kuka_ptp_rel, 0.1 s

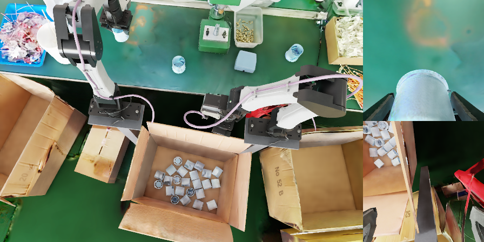R joints 85 85 31 -35 0 5, 16 -115 721, 0 3 -100, 98 -17 0, 90. L joints 3 97 72 -66 0 6, 295 325 832, -3 1 -100, -6 -100 0, 51. Camera -252 17 1702, 24 3 -97, 13 -99 0

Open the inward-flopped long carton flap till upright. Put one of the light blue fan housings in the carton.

R: PTP_REL {A1 -0.65, A2 -1.46, A3 1.29, A4 -2.76, A5 -0.04, A6 0.49}
L: PTP_REL {A1 -2.37, A2 -1.75, A3 -1.87, A4 0.21, A5 -0.04, A6 -2.04}
L: GRIP(24.7)
